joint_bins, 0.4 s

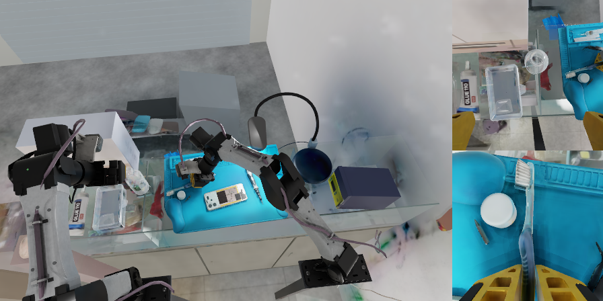R joints 42 147 126 -55 -33 -58, 346 120 20, -21 55 -81, 96 26 -7, 10. L joints 12 75 90 -79 7 13, 278 347 277, 45 -3 -89, -5 -100 0, 94. Camera -88 20 909, 53 -3 -84, -10 -99 -2

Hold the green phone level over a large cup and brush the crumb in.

125 78 55 155 140 157 0 117 117 101 146 142 139 255
